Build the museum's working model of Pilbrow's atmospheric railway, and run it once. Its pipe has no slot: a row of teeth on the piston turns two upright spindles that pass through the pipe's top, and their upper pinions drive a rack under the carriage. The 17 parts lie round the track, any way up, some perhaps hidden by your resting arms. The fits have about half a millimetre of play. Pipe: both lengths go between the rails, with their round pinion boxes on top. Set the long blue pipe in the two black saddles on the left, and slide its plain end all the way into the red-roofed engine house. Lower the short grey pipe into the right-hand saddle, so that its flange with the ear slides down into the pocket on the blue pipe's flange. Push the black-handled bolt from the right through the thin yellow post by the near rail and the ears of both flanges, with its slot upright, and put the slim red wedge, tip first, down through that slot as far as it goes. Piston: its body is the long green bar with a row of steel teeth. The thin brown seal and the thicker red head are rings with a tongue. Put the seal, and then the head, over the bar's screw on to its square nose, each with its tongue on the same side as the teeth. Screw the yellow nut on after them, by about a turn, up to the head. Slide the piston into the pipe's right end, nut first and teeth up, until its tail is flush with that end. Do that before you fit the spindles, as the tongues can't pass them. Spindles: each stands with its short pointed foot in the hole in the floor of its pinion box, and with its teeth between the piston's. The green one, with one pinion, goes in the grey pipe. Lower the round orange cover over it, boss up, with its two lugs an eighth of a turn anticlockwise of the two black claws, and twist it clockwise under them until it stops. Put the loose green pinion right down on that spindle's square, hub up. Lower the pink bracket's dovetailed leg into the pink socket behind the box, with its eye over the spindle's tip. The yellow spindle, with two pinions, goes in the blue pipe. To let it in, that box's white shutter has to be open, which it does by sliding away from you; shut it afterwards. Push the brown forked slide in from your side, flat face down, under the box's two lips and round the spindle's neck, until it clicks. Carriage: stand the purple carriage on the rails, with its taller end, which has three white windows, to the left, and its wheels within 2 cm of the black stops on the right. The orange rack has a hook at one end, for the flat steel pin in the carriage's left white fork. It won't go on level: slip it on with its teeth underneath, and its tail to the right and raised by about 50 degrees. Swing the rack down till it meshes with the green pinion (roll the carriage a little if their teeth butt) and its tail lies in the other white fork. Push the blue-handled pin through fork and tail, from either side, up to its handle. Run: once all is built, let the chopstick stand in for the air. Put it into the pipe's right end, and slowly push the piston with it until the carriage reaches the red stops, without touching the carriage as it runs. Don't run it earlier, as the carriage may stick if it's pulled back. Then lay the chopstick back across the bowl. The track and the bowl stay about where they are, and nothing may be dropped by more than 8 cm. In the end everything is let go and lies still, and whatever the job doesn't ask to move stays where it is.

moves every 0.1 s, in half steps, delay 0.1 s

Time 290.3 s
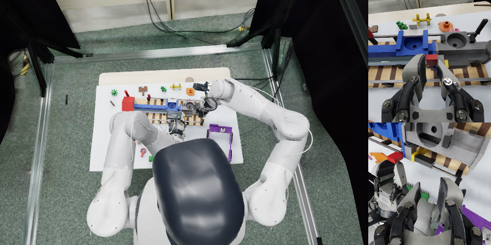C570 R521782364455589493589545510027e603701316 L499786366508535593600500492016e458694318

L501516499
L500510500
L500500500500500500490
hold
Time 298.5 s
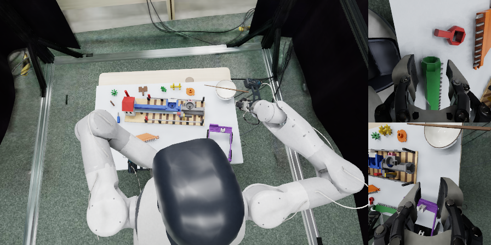C570 R571759369467578554593536504027e638704273 L461805311470590531496467594041e429692316

L500500500500500500465
L500500500500500500471
L500500500500500500471
L500500500500500500471
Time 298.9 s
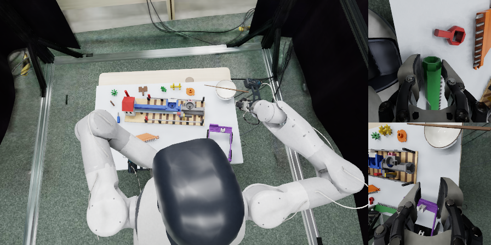C570 R571759369467578554593536504027e638704273 L461805311470590531496467594030e429692316

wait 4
L500482500
L500466500
L501456501
L501454501
L502470504
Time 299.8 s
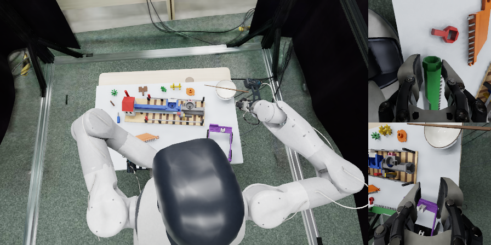C570 R571759369467578554593536504027e638704273 L461799311470590530496467594030e428688316

L502488504
hold
hold
hold
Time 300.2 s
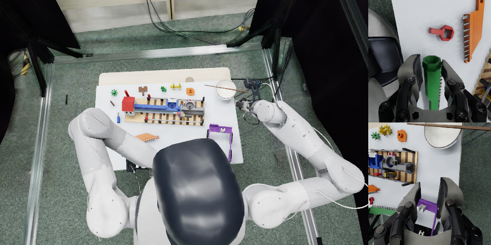C570 R571759369467578554593536504027e638704273 L461797311470590531496467594030e427685315

hold
hold
hold
hold
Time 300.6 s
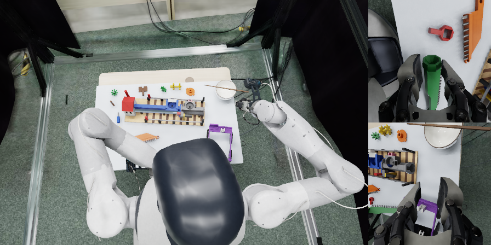C570 R571759369467578554593536504027e638704273 L461797311470590531496467594030e427685315

hold
R490498496501484499500 L503478503
R478494494505468497500 L505456507499502499490
R477492496508464497500 L518454524494514489490
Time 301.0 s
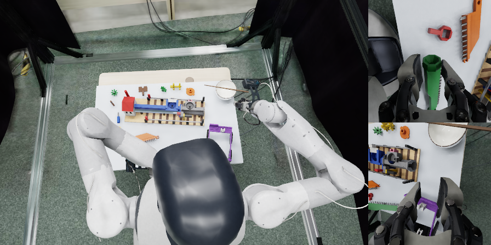C570 R569758368463577552593536513027e638704273 L461794311470591530496467594030e425683314

R476492494508464497500 L526460537489524482490
R478492494510464498500 L528464544489526479490
R479492497510464498500 L530468545490526481490e438480461
R479494497511466499500 L530470551490526481490e447490463
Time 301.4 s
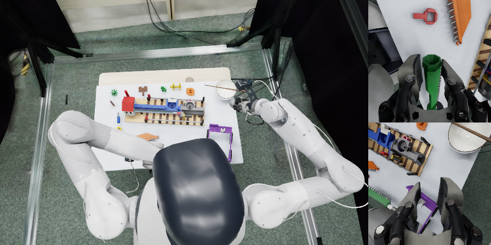C570 R563756367450574545586533540027e638704273 L466786317486596526510476596030e415675307

R477494496511466499500 L533472550492526479490
R478496494513466501500 L530472553495526479490
R477494496513466501500 L530474551493526481490
R477496496514468502500 L527474551495526479490
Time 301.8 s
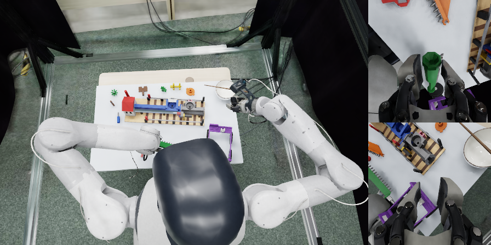C570 R558754366439570537571528564027e637703275 L474781326506598519527480594030e407673301

R477494496517468502500 L529474552496526478490
R478496494517468502500 L528474549497526479490
R477496496516468503500 L530476551497526479490
R476496497517468505500 L530478548497526479490
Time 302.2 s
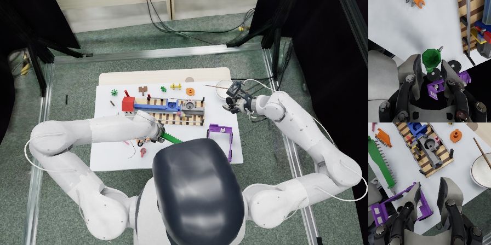C570 R552753364429564529553520583027e636703278 L481775335525596513544477587029e404673299

R476494497520468504500e493512517 L528478549499524477490
R476494494520470504500e494514516 L528478546500524476490e498526506
R474494496520472507500 L528478546500524476490
R476494494519470509500 L530478545500524476490
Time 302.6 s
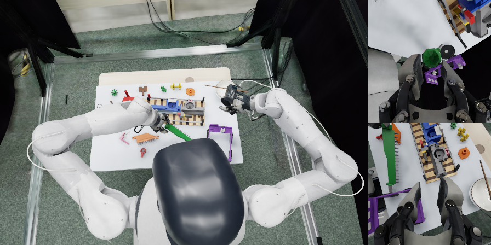C570 R547751363421557521531509595027e635705281 L487770344543590505556469577029e403676300

R476494494520470507500 L531478546501524474490
R476494497522472509500 L530480548501524474490
R474492496522474511500 L531480549504522474490
R474494496522474511500 L531478549506520476490
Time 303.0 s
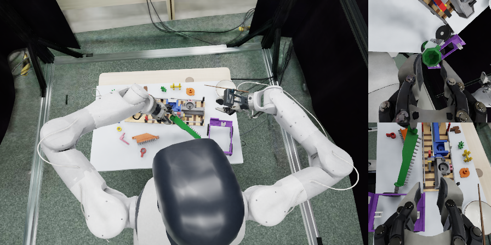C570 R542749361414550512511496599027e633706285 L493766352557582497563458566029e406680303

R474494493522474511500 L530478548505522473490
R476494494523476513500 L530480548505522473490
R474494496525476514500 L530482548507520474490
R473494495525476514500 L531480549508518473490
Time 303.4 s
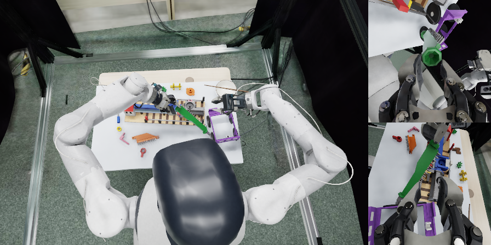C570 R536747360408540502492476597027e631709289 L501760362573568488563441551028e414686309

R473494495524476516500 L531480549510518471490
R474492496525478517500e482498527 L516492530506508484490
R474494496525480517500e480492528 L503502511
R476496494525480514500
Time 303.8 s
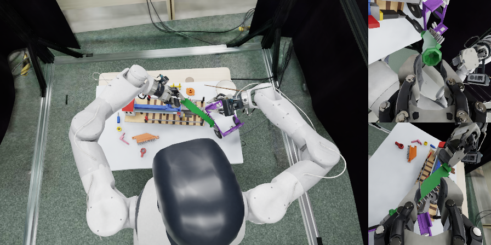C570 R530745358405529492480456588027e627711294 L505756369581557484558430542028e422692314

R474496496525480517500
R474496496527482518500
R474498496527482518500
R473496495525482520500
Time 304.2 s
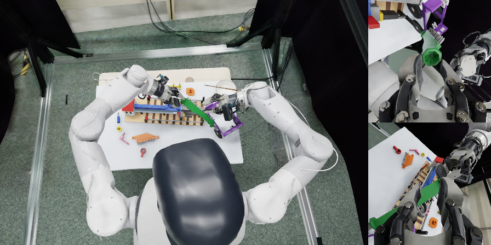C570 R525743356403519483475437573027e623712299 L505756369581557484557430542028e422692314

R473496495525484520500
R473498495525486520500
R473498495521488519500
R481500497513494512500
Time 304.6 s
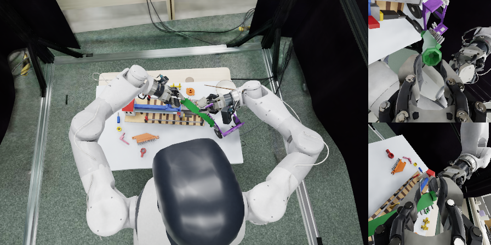C570 R520741355404508474478421557027e618715304 L505756369581557484557430542028e422692314

R486502498506498505500
R486502498
R484502497
R483500495
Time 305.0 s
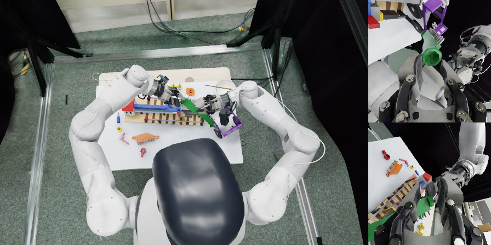C570 R517742354404506473480418554027e616717305 L505756369581557484557430542028e422692314

R481500494
R483500495
R490500496
R494500498
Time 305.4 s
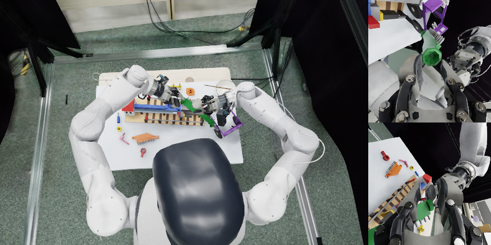C570 R514742353404506472480418554027e616717306 L505756369581557484557430542028e422692314

hold
hold
hold
R520500507499502499533
R540502512497502497533
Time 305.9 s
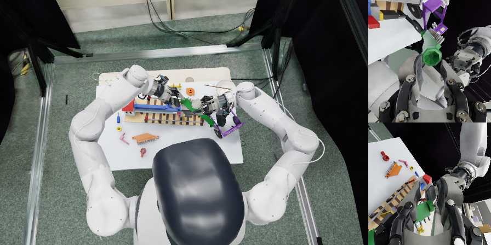C570 R514742353404505472480418554032e616717305 L505756369581557484557430542028e422692314

R541510515489510485521
R526516510482518476500
R518512500480518477500
R518514497479518479500
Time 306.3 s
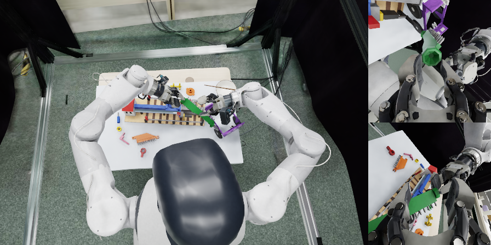C570 R521744356403514480476427563059e620715301 L505756369581557484557430542028e422692314

R517516499479520479500
R517516499479522479500
R515516498479522479500
R514516496479522481500
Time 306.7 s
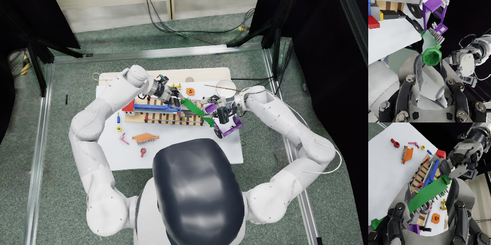C570 R524748356404527492477442578059e626712295 L505756369581557484557430542028e422692314

R514514496481524483500
R514516496479524481500
R514516496481524483500
R514518496482526484500
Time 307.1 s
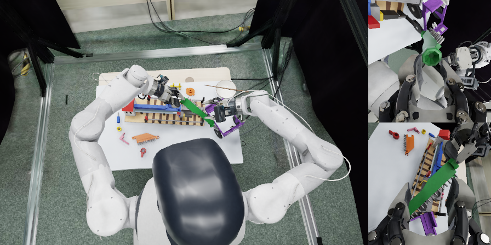C570 R527752356408540504486458590059e630711290 L505756369581557484557430542028e422692314

R514518496481528486500
R511518497481528486500
R513518498482528487500
R513518498484530488500
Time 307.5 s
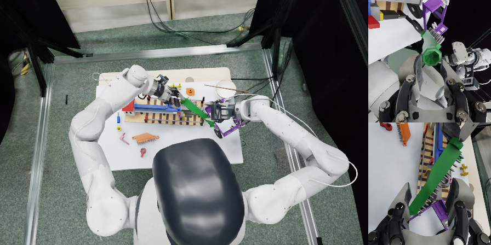C570 R530756356416551517503473596059e633709285 L505756369581557484557430542028e422692314

R513520498484530488500
R511520497484530488500
R510520498485532490500
R510518498485532492500
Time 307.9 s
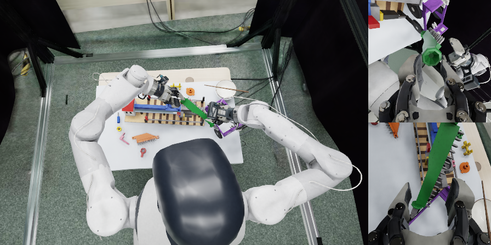C570 R533760357426561529524484596059e634709283 L505756369581557484557430542028e422692314

R507520498487532494500
R508520499487532494500
R504524498487532494500
R499526501490528494500
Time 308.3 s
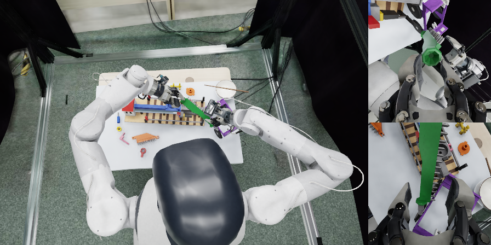C570 R535764357438567540547491588059e634709282 L505756369581557484557430542028e422692314

R496518496494514498500
R493512499
R493512505
R492512509
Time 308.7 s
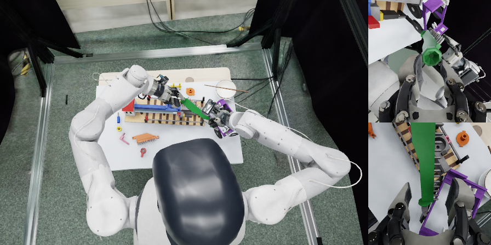C570 R534768357443570543555494583059e633709284 L505756369581557484557430542028e422692314

R494512510
R493512507
R493512507
R498508506
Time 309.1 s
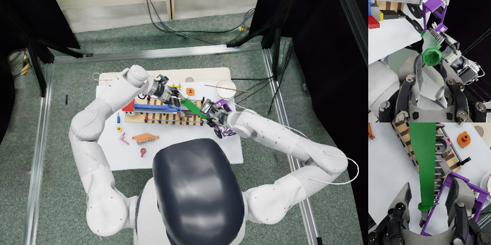C570 R533770359443570543555494583059e632710287 L505756369581557484557430542028e422692314

R500504503
hold
hold
R497506503497498503500
R495512506493494507500
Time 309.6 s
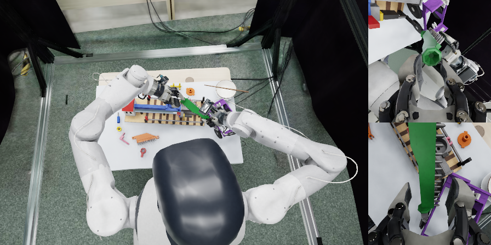C570 R532770359442570543555494584059e631710287 L505756369581557484557430542028e422692314

R492516509495496506500
R494516510
R490514505
R492512506
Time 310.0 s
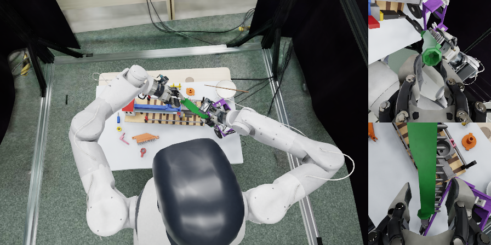C570 R530773360439569539553498585059e630711289 L505756369581557484557430542028e422692314

R492512509
R495508506
R496506504
R495506506
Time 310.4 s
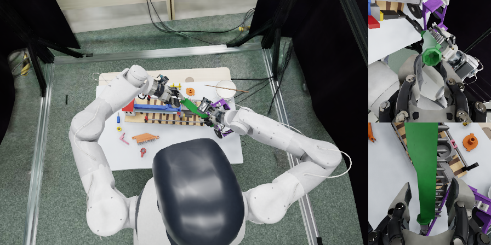C570 R529775361439569539553498585059e629711291 L505756369581557484557430542028e422692314

R498506506
R500504503
hold
hold
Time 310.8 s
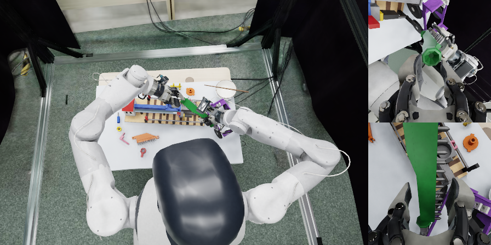C570 R528775361439569539553498585059e629711292 L505756369581557484557430542028e422692314

R501500501500500500460
R501500501500500500460
R500500500500500500460
R500500500500500500460
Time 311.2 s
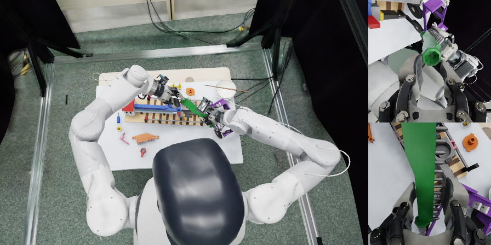C570 R528775362439569539553498585043e629711292 L505756369581557484557430542028e422692314

R500500500500500500460
R500500500500500500460
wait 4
L500500500500500500517
L500500500500500500517
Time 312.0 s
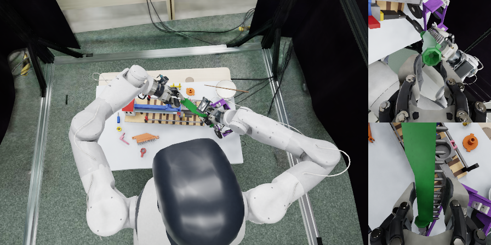C570 R528775362439569539553498585043e629711292 L505756369581557484557430542029e422692314

L500500500500500500514
hold
hold
hold
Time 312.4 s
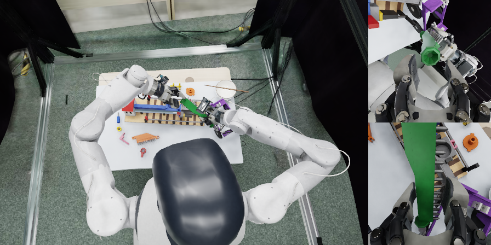C570 R528776362439569539553498585043e629711292 L506756369581557484557430542043e422692314

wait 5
L496492502
L493484502
L493480502
L496482502
L497484500
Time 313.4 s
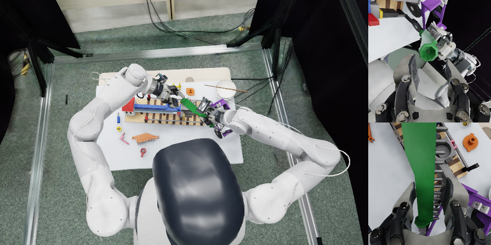C570 R528775362439569539553498585043e629711292 L504754369581557484557430542043e421690313

L496482502
L496482502
L497486500
L500494500
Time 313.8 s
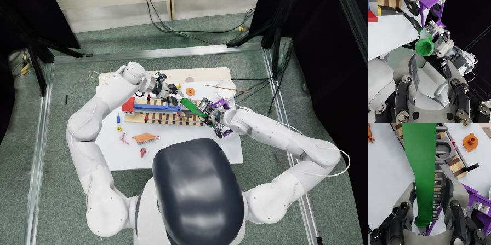C570 R528775362439569539553498585043e629711292 L503751370581557485557430542043e420689313

hold
hold
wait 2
L482476490508494499484
L465454482518488500484
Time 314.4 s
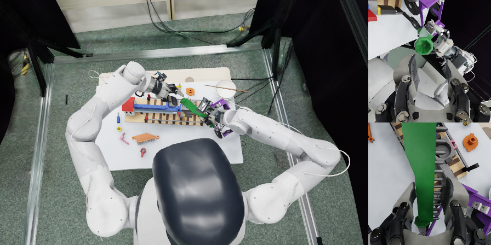C570 R528775362439569539553498585043e629711292 L503750369581557486557430542041e419688312

L472460486514492499489
R490480494 L473468476517490499500
R479460487 L458470468526482501500
R468454485489504506490 L445464459530480502500
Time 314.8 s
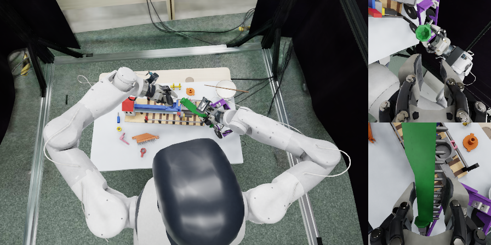C570 R528773361440569539554498584043e628711292 L496744367581558502554424538028e405682302

R467460486477510511490 L450466453530482502500
R468462488472512513490 L450468453528482501500e422510401
R470464492471512512490 L450470453527482503500e432520396
R468466493471512512490 L452472452529480504500
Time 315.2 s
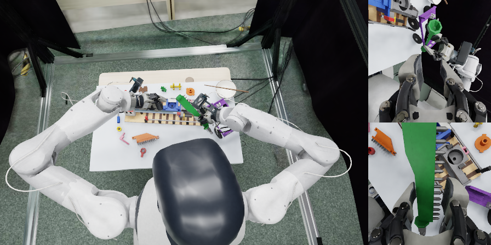C570 R521766357437571531559518579043e626709295 L484737360577558527551419528028e388681283

R468468493472512510490 L453472450530480505500
R468468491471512509490 L493490469527480505500
R465468491471514509490 L532510491527478505500
R466468494469514507490e476510524 L557526502526482507500
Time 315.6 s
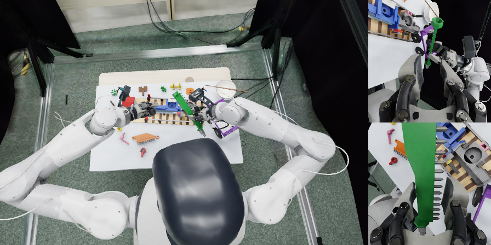C570 R514759354434572521564539567043e623708300 L478734355568552552551416518028e381684268

R470472492471512506490e477510523 L560532508522484509500
R480480496482508505490 L543524503512490505500
R493494499495502503490 L534520504509494502500
L528518514512492505500
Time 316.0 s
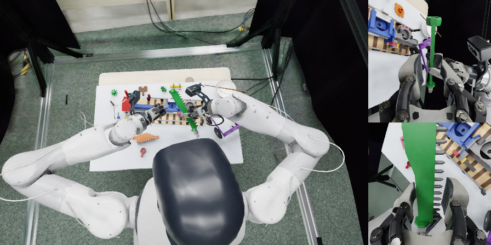C570 R509754353432572514566551555043e619709304 L487738358558546567553416512028e384684278

L528520511509492505500
L522516511507494504500
L516510506e511516521
L510508506e505516512
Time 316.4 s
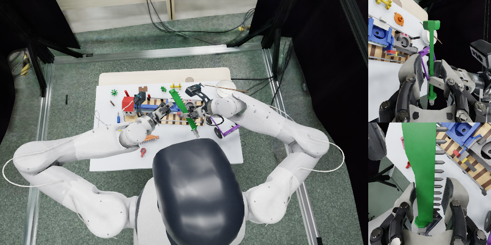C570 R509755353432572514566552555043e619709304 L492741360554543572555417509028e389685286

L508508509
L506506511
L506506511
L508506512
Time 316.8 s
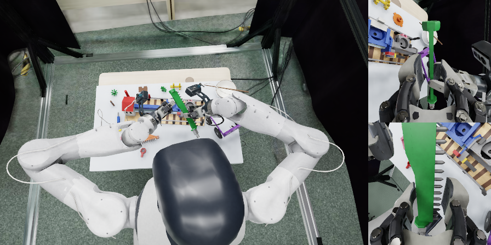C570 R509755353432572514566552555043e619710304 L493742362554543573555417509028e390687288

L508506509
L503504505
hold
hold
